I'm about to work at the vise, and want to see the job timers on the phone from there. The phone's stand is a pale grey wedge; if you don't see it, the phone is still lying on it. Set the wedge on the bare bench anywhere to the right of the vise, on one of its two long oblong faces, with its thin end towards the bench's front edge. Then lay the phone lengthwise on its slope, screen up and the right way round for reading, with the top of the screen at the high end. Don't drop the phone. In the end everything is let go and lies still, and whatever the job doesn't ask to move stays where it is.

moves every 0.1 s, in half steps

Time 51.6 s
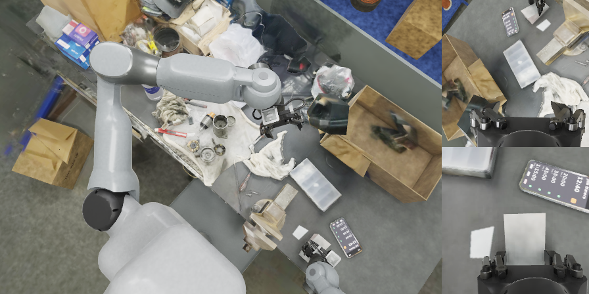C576 R597828227520595523575500434060e594682157 L555736320542590485410539481089e437668344

R494508495
R500500500
hold
R499500498
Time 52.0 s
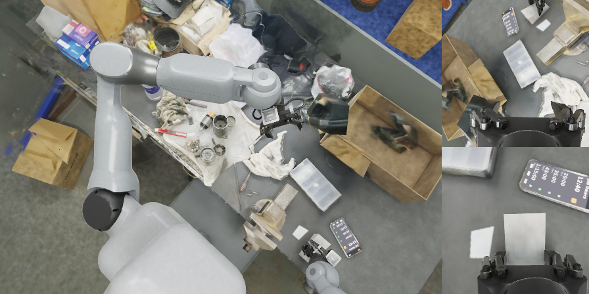C576 R597828227520595523575500434060e594682157 L555736320542590485410539481089e437668344

R498498497
R498498497
R498500497
R496502495
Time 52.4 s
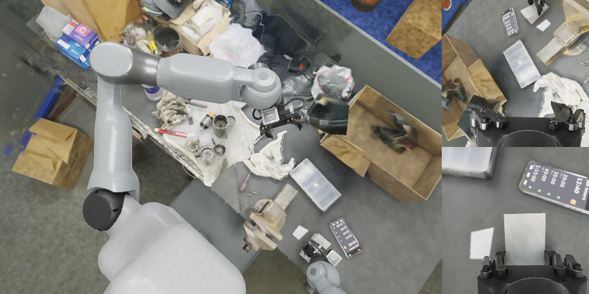C576 R597828227520595523575500434060e594682157 L555736320542590485410539481089e437668344

R496502495
R495502496500500500530
R496500498500500500530
R495502496500500500525
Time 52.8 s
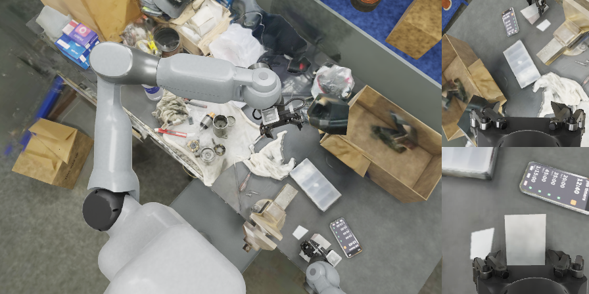C576 R597827228520595523575500434084e594682157 L555736320542590485410539481089e437668344

R496502495500500500508
R495502494
R494504492
R495502494
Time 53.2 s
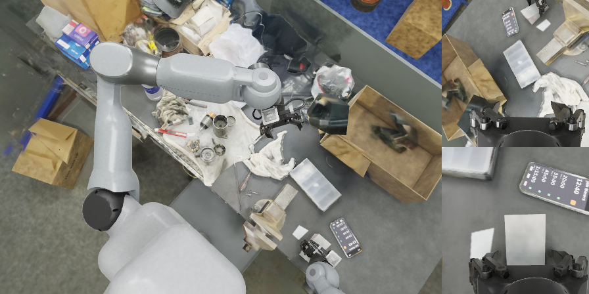C576 R597827227521595524575500434088e594682156 L555736320542590485410539481089e437668344

R496502495
R499492498
R501480502
R506460508
R510444513
